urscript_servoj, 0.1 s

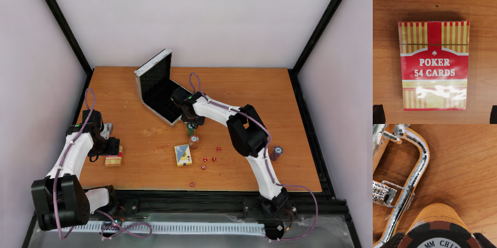R joints 43 129 101 -49 21 55, 398 -26 50, 39 -13 -91, -27 -96 2, 39. L joints 10 67 42 -54 1 6, 209 334 90, 19 0 -98, 6 -100 1, 67. Camera -175 4 934, 52 1 -85, 1 -100 -1
servoj([0.7497, 2.2585, 1.7697, -0.8588, 0.3631, 0.9578]) # right
rq_move(143) # right
servoj([0.1679, 1.1707, 0.7380, -0.9474, 0.0212, 0.1017]) # left
rq_move(64) # left

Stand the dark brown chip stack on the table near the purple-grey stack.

servoj([0.7376, 2.1939, 1.7452, -0.8856, 0.3588, 0.9434]) # right
rq_move(255) # right
servoj([0.0548, 1.1580, 0.7349, -0.9393, 0.0178, 0.0533]) # left
rq_move(65) # left
